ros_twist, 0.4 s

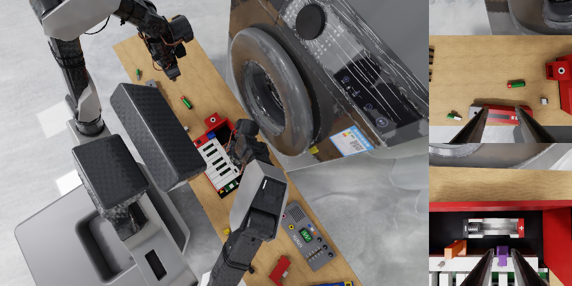R 317 -51 384, 1 0 -100, 0 -100 0, 21. L 285 323 494, 1 0 -100, -6 -100 0, 33. Camera 186 -105 1167, 13 19 -97, 83 -56 0

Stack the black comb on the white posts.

right_twist: {linear: {x: 0.000, y: 0.002, z: 0.037}, angular: {x: 0.01, y: 0.00, z: 0.00}}
right_gripper: {position: 0.021}
left_twist: {linear: {x: 0.000, y: 0.000, z: 0.000}, angular: {x: 0.00, y: 0.00, z: 0.00}}
left_gripper: {position: 0.034}
